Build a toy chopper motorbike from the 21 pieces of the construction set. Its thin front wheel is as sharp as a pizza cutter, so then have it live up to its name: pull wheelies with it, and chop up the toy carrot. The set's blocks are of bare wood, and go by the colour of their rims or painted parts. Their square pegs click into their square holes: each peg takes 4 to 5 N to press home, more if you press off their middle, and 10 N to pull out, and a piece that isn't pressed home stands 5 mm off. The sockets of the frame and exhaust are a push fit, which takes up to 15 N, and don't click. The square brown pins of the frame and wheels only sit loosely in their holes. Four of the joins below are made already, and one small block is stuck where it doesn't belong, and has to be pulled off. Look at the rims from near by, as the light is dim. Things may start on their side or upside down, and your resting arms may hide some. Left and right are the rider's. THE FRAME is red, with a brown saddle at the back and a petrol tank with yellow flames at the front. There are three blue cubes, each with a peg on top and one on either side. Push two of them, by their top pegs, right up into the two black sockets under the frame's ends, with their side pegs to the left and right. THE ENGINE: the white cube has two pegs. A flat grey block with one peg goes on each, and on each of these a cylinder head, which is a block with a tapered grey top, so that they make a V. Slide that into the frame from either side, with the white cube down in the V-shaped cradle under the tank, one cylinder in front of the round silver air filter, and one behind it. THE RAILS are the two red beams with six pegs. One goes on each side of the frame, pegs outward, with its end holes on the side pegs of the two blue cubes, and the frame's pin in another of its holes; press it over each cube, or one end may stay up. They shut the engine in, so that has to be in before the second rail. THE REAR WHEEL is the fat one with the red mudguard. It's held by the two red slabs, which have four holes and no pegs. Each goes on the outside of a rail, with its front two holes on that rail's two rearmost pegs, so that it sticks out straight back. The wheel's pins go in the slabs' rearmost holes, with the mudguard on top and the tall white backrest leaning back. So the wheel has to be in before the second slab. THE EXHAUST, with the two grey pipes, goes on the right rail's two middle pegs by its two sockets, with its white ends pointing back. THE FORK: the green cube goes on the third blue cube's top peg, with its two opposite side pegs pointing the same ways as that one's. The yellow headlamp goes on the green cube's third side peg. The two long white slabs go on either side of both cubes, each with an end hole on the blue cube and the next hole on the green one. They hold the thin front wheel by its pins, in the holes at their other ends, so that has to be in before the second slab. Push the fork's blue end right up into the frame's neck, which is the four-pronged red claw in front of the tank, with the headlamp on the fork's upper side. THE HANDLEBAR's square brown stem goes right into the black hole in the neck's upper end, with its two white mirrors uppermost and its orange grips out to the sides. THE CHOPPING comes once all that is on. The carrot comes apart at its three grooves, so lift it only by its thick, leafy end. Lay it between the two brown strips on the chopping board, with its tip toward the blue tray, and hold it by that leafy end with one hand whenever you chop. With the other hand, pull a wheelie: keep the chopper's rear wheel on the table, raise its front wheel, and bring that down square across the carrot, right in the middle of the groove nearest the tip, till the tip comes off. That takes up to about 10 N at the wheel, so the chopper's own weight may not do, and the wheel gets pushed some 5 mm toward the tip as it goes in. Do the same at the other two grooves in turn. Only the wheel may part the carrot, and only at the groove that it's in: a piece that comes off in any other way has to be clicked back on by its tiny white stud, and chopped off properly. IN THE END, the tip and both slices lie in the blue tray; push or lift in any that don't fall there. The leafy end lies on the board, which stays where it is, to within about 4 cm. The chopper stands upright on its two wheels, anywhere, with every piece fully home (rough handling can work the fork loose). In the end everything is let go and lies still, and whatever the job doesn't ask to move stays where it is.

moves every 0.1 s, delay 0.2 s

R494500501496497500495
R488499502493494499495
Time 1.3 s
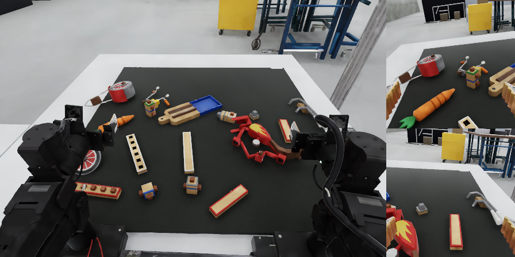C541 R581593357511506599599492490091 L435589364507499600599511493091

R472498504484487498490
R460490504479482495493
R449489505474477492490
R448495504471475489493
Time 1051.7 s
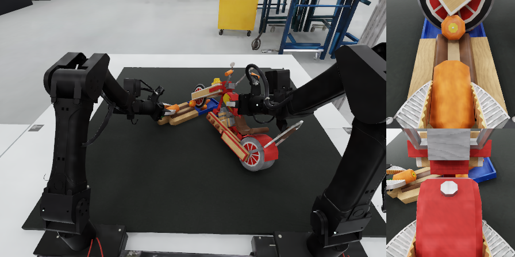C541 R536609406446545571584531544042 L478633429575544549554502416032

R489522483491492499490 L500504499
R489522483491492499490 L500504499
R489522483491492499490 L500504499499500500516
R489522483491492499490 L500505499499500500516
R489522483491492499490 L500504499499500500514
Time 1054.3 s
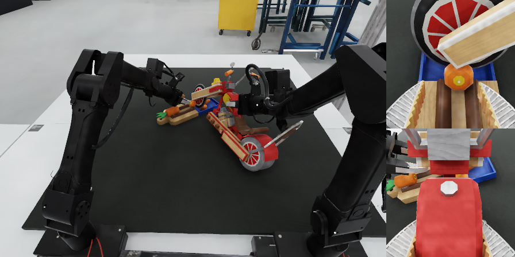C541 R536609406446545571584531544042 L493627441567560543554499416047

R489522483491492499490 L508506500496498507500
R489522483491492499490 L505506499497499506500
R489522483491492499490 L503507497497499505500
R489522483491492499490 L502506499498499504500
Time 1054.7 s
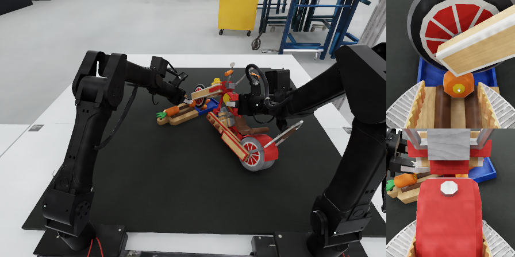C541 R536609406446545571584531544042 L495628442565564542555499416047

R489523483491492499490 L502505499499499504500
R489522483491492499490 L503504500499499504500
R489522483491492499490 L503504500499499504500
R489522483491492499490 L503504500499499504500
R489523483491492499490 L503504500499499504500
R489522483491492499490 L503504500499499504500
R489522483491492499490 L503503499499499503500
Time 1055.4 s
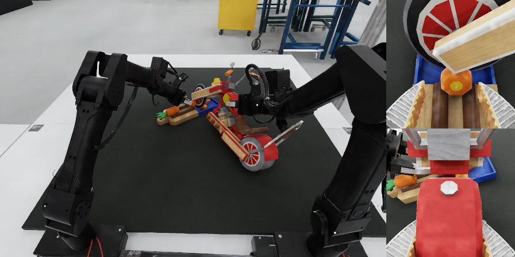C541 R536609406446545571584531544042 L495628442564564541555498416047

R489523483491492499490 L502503498
R489522483491492499490 L500502499
R489522483491492499490
R489522483491492499490
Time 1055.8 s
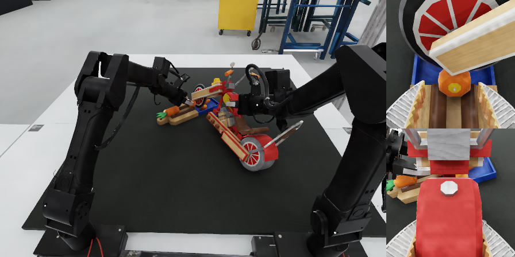C541 R536609406446545571584531544042 L496629441563566541555499417047

R489523483491492499490
R489522483491492499490 L502502501
R489522483491492499490 L504504502
R489522483491492499490 L507506503500501500500
R489522483491492499490 L509507503
R489522483491492499490 L508505503
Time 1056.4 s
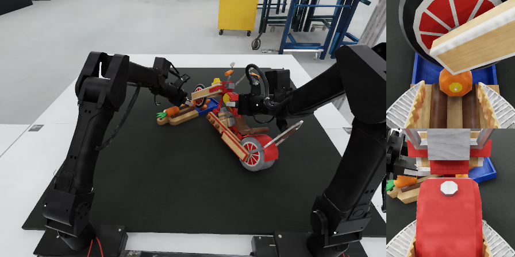C541 R536609406446545571584531544042 L496630442562567541555499417047

R489522483491492499490 L507504502500502500500
R489522483491492499490 L507504502
R489522483491492499490 L507504502
R489522483491492499490 L508505501
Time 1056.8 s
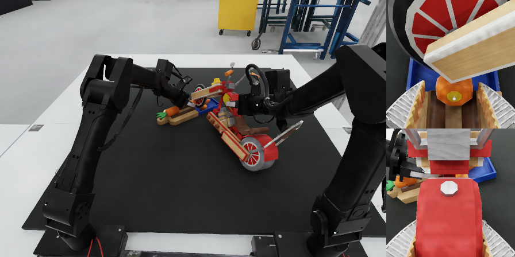C541 R536609406446545571584531544042 L498632443563567540554499416047

R489523483491492499490 L508506501500502500500
R489522483491492499490 L506503501
R489522483491492499490 L503502501
R489522483491492499490 L502500500
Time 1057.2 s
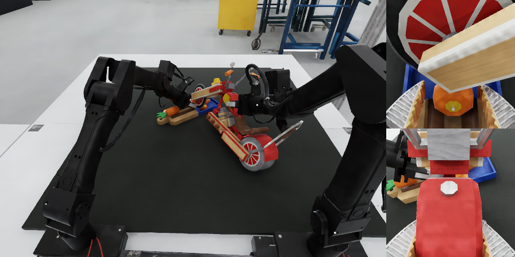C541 R536609406446545571584531544042 L500634443563567539553499415047

R489522483491492499490 L502499500
R489522483491492499490 L502499500
R489522483491492499490 L502499499
R489522483491492499490
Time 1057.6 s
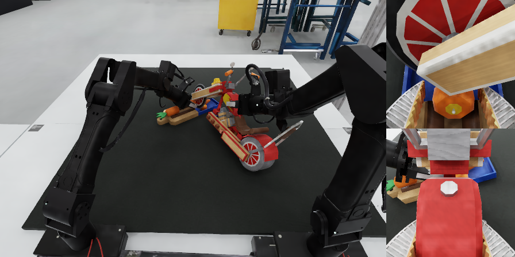C541 R536609406446545571584531544042 L501634443563567539553500415047

R489522483491492499490
R489522483491492499490
R489522483491492499490
R489522483491492499490
R489523483491492499490
R489522483491492499490
R489522483491492499490
R489522483491492499490
R489522483491492499490 L500500500500500500460
R489522483491492499490 L500500500500500500460
R489523483491492499490 L500500500500500500471
R489522483491492499490 L500500500500500500471
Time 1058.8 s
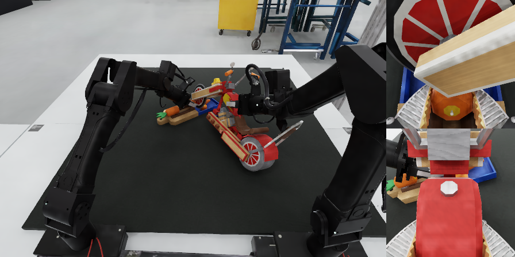C541 R536609406446545571584531544042 L501634443563567539553500415031

R489522483491492499490 L500500500500500500471
R489517485493492499490
R489512488495492499490
R490507490497493500490
R490502492499493500490
R490497494501494500490
R490492497503494501490
R491488499504494501490
R491483501506495501490
R491479503508495502490
R491474505510496502490
R492469508511496502490
R492464510513496503490
R492464510513496503490
R492464510513496503490
R492464510513496503490 L498500499
R492464510513496503490 L496499497
R492465510513496502490 L493499495
R492465509513497502490 L490498493
R492466509512497503490 L487493491
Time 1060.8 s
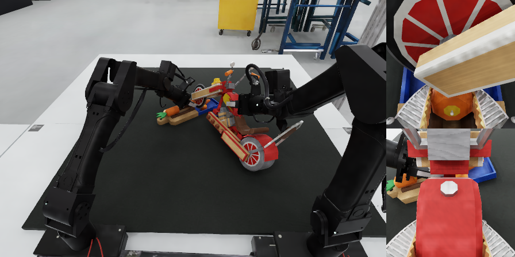C541 R536608406446545571584530545042 L501634443563567539553500415031

R492467509511497504490 L485489489
R493467509511497504490 L486485488
R493467509511498504490 L486483488
R494467510511499504490 L488480489
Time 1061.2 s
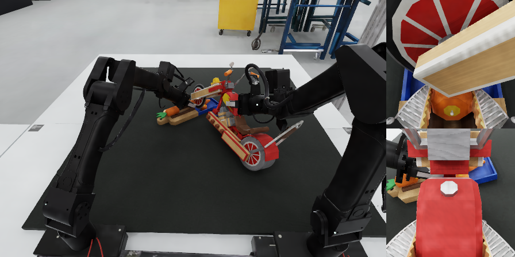C541 R535608406445545571584530546042 L499634443563566540553502415031

R495467510511499504490 L488479489
R495467511511500504490 L489477490
R495467511511500504490 L490477491
R496467511511500503490 L491476492
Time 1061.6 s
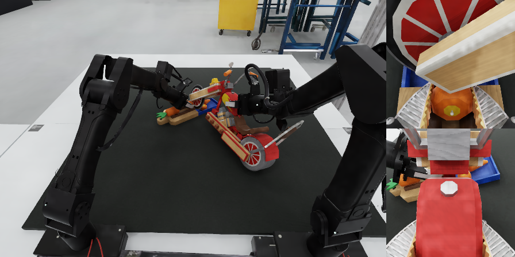C541 R535608406444544570583530548042 L497634441562568539553501415031

R497467511511501503490 L491474492
R497467511511501504490 L492474494
R497467512511501504490 L494475496501501497490
R497467512511501504490 L495475497502501497490
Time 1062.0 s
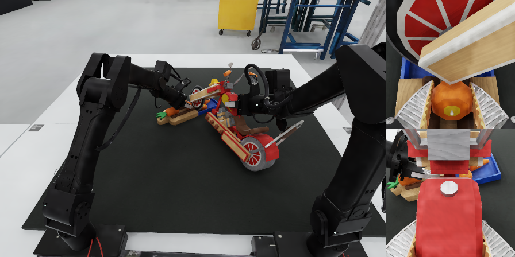C541 R535608406444545570583530548042 L496633439562569538553500415031

R496467512511501504490 L495475498502500497490
R497467512511501504490 L495476498502500497490
R497467512511501504490 L495476498502500497490
R497467512511501504490 L495476498502500497490
R496467512511501504490 L495476498502500497490
R497467512511501504490 L495475498502500497490
R497467512511501504490 L496477500502500497490
